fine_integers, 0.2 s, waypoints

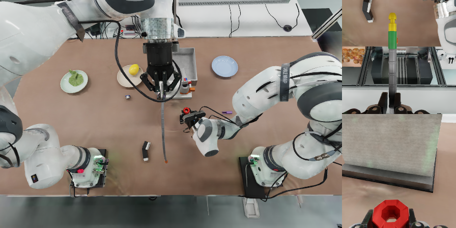R 293 -74 60, 82 26 -51, 31 -95 0, 43. L 168 51 499, -65 -1 -76, 1 -100 1, 9. Camera -54 20 937, 35 1 -94, -1 -100 -1
29334,-7382,6019,-25769,-4081,-14621,4279,16843,5124,49866,29349,102,-10860,910

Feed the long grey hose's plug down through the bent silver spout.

29234,-6860,5409,-25627,-4134,-14671,289,16844,5124,49867,29349,99,-10858,0
